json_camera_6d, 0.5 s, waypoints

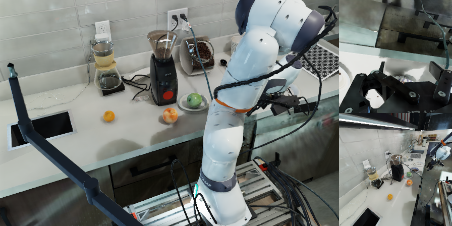R 380 -7 1413, -18 51 84, -84 36 -40, 88. Camera 966, 0 -77 -64
{"arm": {"position": [0.380, -0.007, 1.413], "rotation": [0.504, 0.783, -0.364, -0.844, 0.356, -0.401], "gripper": 0.088}}

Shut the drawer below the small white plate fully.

{"arm": {"position": [0.383, 0.015, 1.397], "rotation": [0.510, 0.766, -0.391, -0.839, 0.342, -0.424], "gripper": 0.088}}
